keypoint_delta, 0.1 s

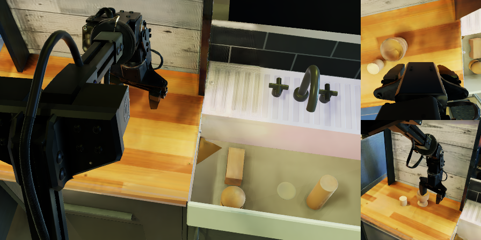R -68 583 384, -1 100 5, 94 3 -33, 55. Camera 764, 0 87 50, 100 0 0

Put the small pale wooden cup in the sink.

R458483510498499508502501493
